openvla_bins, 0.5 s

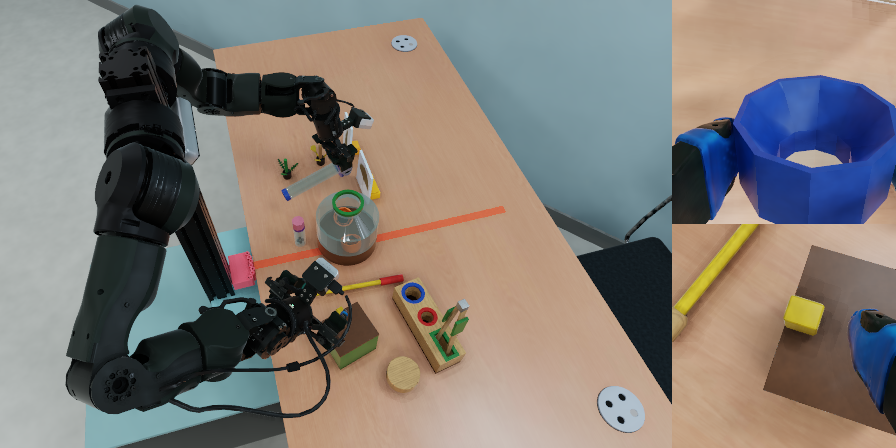R -20 137 848, 45 -8 89, 75 58 -33, 72. L 12 -140 1114, 24 64 73, 42 61 -67, 50. Camera 922, 0 -57 -82

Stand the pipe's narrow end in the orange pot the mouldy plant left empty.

129 111 125 164 131 96 221 129 104 84 136 174 117 24
